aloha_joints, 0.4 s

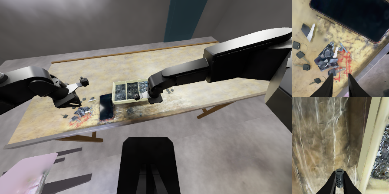R joints -77 17 111 -99 -66 14 67, 449 -15 33, 0 1 -100, 98 22 0, 10. L joints 19 -75 -33 118 70 -12 -85, 393 358 119, 0 0 -100, -74 -68 0, 20. Torso joints 20. Base. Camera 220 27 478, 51 0 -86, 0 -100 0
[0.334, -1.313, -0.580, 2.060, 1.223, -0.207, -1.482, 0.20, -1.338, 0.302, 1.943, -1.724, -1.155, 0.247, 1.162, 0.10, 0.020, 0.000, 0.000, 0.000]

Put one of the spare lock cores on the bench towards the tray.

[0.334, -1.313, -0.580, 2.060, 1.223, -0.207, -1.482, 0.21, -1.315, 0.297, 1.956, -1.702, -1.130, 0.247, 1.143, 0.04, 0.020, 0.000, 0.000, 0.000]
